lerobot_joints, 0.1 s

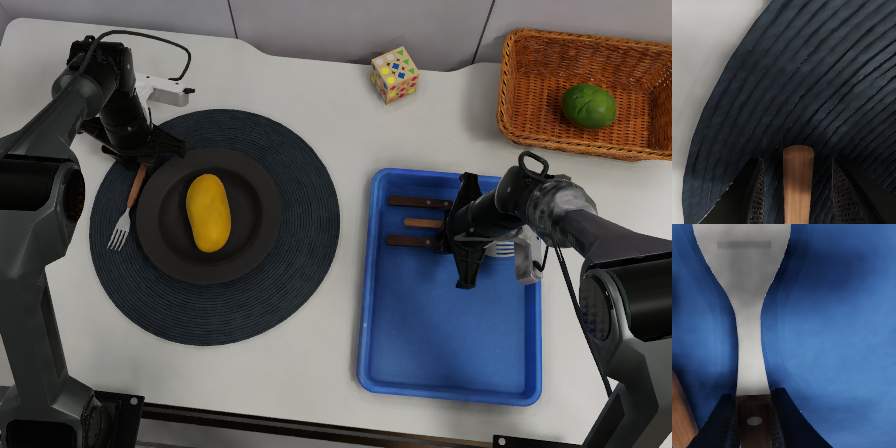R joints 13 115 -57 28 36 82, 311 -150 19, -1 30 -95, -100 -2 0, 13. L joints 0 129 -90 -1 65 11, 391 320 19, -17 2 -99, -15 -99 0, 31. Camera 11 -20 956, 32 3 -95, 10 -99 0
{"right_j1.pos": 12.7, "right_j2.pos": 114.6, "right_j3.pos": -57.4, "right_j4.pos": 27.9, "right_j5.pos": 35.7, "right_j6.pos": 81.7, "right_grip.pos": 13, "left_j1.pos": -0.1, "left_j2.pos": 128.7, "left_j3.pos": -89.7, "left_j4.pos": -1.1, "left_j5.pos": 64.8, "left_j6.pos": 11.4, "left_grip.pos": 31}

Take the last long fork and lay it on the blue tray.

{"right_j1.pos": 12.6, "right_j2.pos": 115.1, "right_j3.pos": -57.6, "right_j4.pos": 28.2, "right_j5.pos": 35.7, "right_j6.pos": 81.3, "right_grip.pos": 0, "left_j1.pos": -0.4, "left_j2.pos": 128.6, "left_j3.pos": -88.7, "left_j4.pos": -1.1, "left_j5.pos": 63.0, "left_j6.pos": 11.1, "left_grip.pos": 32}
